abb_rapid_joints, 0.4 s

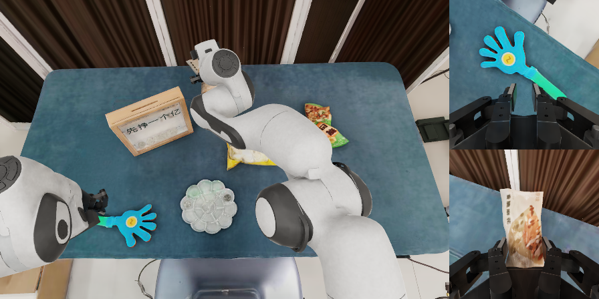R joints 9 72 18 -54 -26 158 -37, 852 57 70, 53 23 -82, 39 -92 -1, 45. L joints 17 -20 -5 -163 -3 144 118, 350 329 167, 1 0 -100, -52 85 0, 22. Camera 210 -23 892, 39 2 -92, -1 -100 -2
T_ROB_R: MoveAbsJ [8.6,72.3,18.3,-53.8,-25.8,158.3,-37.1], vmax, fine, tool0;
T_ROB_R: g_MoveTo 45.4;
T_ROB_L: MoveAbsJ [16.7,-19.6,-4.6,-162.8,-2.6,143.8,118.3], vmax, fine, tool0;
T_ROB_L: g_MoveTo 22.2;

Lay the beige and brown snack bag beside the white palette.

T_ROB_R: MoveAbsJ [10.1,53.1,10.0,-83.0,-28.7,166.8,-19.9], vmax, fine, tool0;
T_ROB_L: g_MoveTo 22.0;
